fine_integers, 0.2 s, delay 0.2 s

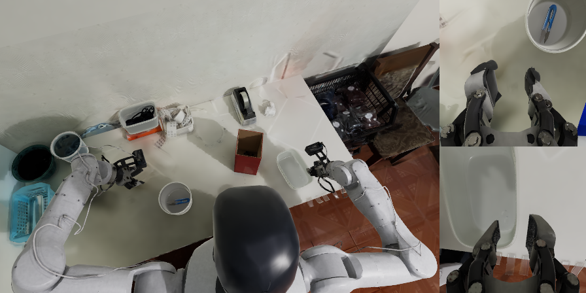R 404 -392 88, 41 21 -89, 32 -94 -7, 38. L 399 358 192, 15 -44 -88, -94 -33 0, 35. Camera 42 48 1188, 42 -3 -91, -9 -100 -1
40391,-39191,8782,-28819,-4508,-6790,3769,39913,35784,19238,22826,-16227,5681,3541

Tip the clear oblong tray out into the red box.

40728,-39180,12771,-28662,-4491,-7162,3776,39908,35794,19240,22837,-16239,5664,3582
